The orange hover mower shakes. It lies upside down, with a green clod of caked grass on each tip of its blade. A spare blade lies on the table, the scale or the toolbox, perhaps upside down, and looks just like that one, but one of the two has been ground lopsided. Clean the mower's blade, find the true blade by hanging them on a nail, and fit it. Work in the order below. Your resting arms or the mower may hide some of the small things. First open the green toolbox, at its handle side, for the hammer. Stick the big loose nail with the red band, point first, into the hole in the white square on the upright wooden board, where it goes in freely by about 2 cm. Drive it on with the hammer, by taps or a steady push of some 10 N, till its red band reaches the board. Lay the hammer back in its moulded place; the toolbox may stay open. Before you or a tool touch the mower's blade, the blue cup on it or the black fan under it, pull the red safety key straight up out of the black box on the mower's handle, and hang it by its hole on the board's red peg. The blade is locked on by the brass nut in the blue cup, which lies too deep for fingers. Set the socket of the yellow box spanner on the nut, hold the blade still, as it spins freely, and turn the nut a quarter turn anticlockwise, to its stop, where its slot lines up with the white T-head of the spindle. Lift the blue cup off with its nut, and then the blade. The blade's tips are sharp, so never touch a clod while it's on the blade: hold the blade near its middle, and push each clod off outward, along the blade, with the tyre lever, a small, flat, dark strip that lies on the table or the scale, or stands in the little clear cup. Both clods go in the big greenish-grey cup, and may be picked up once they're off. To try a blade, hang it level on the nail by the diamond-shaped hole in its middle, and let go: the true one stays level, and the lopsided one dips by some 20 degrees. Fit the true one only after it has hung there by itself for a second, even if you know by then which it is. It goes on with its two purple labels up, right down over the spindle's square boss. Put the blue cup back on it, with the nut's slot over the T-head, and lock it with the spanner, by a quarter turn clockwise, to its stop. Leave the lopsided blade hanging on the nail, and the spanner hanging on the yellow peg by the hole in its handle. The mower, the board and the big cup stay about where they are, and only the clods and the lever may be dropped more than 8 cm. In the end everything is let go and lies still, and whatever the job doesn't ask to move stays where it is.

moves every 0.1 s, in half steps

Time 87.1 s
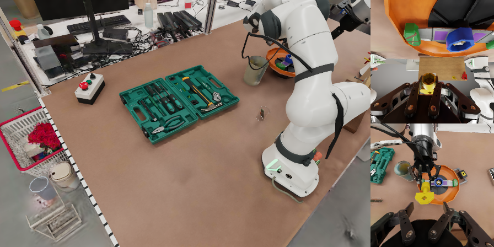C549 R680623495473593526570500571084e807521504 L668640501568539438568500573038e599572437

R483502494503500503500e480498514
R485500495503500503500
R485500495503500503500
R487500494504500505500
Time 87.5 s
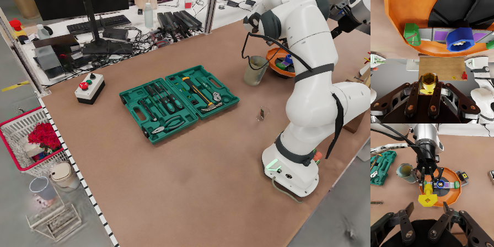C549 R677623494471591529570500571084e804521505 L668640501568539438568500573038e599572437

R486500492504500505500
R492502496
R497502499
hold
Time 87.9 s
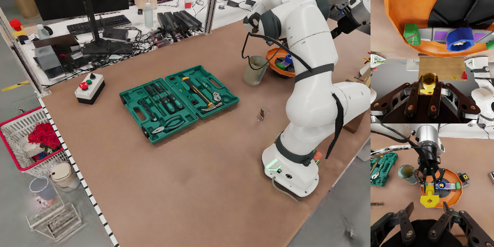C549 R675623494470591530570500571084e802521505 L668640501568539438568500573038e599572437

hold
R494514507
R492524512498496501500
R492522512
R494518507
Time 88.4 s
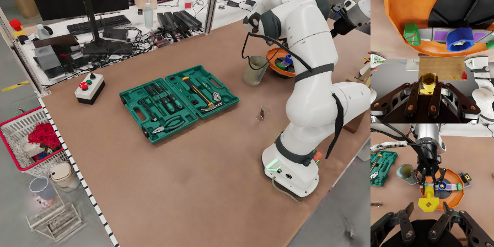C549 R674627496469591528569501572084e800521507 L668640501568539438568500573038e599572437

R494514502
R493516505
R494512507501498502500
R496512501
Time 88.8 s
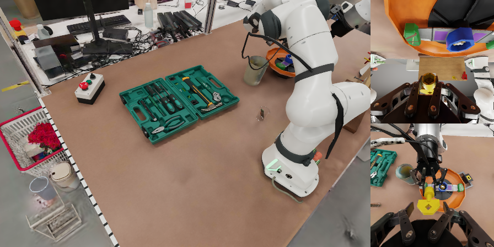C549 R673629497469591528569501573084e799522506 L668640501568539438568500573038e599572437

R496512501
R495514504
R495512504
R498508501500500500460
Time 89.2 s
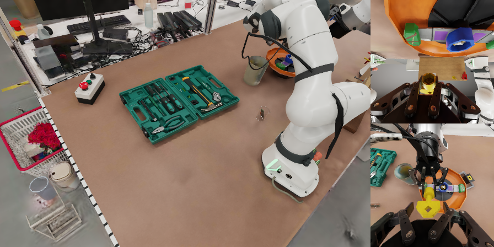C549 R672632498468591528569501573082e798522504 L668640501568539438568500573038e599572437

R500504500500500500460
R500502500502500499460
R500502500502500499460
R500502500500500500460
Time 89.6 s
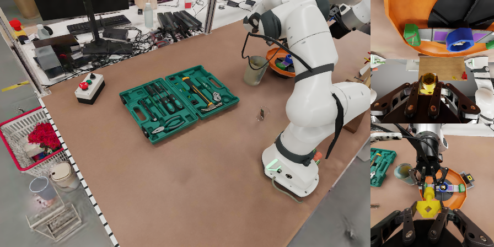C549 R672632498469590529569501573066e798522504 L668640501568539438568499573038e599572437

R500500500500498500460
R500500500500498500460
hold
hold
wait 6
